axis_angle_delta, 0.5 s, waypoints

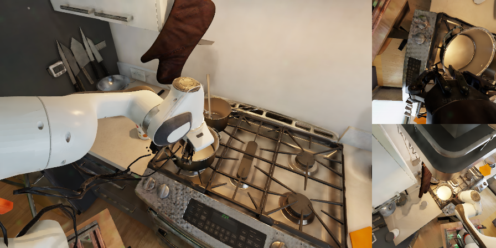R 481 112 177, 9 7 -99, 75 65 11, 40. Camera 214 -251 788, 40 59 -70, 82 -57 -1

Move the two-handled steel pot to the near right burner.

position: 0.1 1.7 -1.2; rotation: 0.51 -0.33 -0.79 1.8
